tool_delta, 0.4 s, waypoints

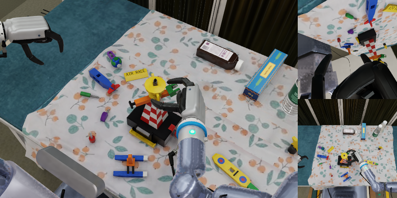R 36 630 462, -81 2 58, 58 4 81, 66, tips -36 52 130, -37 135 138, -33 84 80, -50 84 71, -68 90 65. L -282 657 611, 54 67 -51, 81 -25 53, 56, tips 47 53 130, 50 128 138, 39 83 80, 54 84 68, 70 91 59. Camera 822, 0 82 57, 100 0 0

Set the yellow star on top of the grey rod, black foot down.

R499499484500500500508t500500500i500500500r500500500 L500500500500500500505t500501500i500499500m500500500
